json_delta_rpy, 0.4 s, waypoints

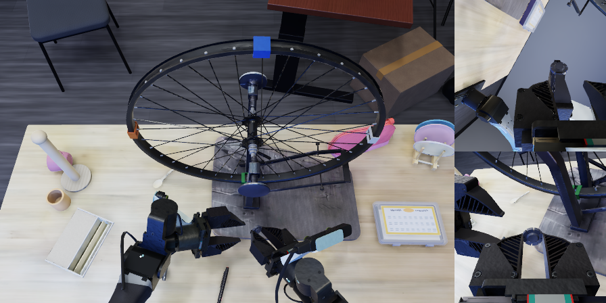R 274 -49 222, 78 56 -29, 43 -81 -40, 28. L 272 6 232, 26 -90 -35, 49 -19 85, 54. Camera 7 1 1117, 48 3 -88, 2 -100 -3

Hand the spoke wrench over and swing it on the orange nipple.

{"right": {"position": {"x": 1.0, "y": 0.6, "z": 4.0}, "rotation": {"roll": 0.5, "pitch": -0.8, "yaw": 0.0}, "grip": 0.25}, "left": {"position": {"x": 0.1, "y": -0.1, "z": 0.2}, "rotation": {"roll": 0.0, "pitch": 0.0, "yaw": -0.1}, "grip": 0.57}}
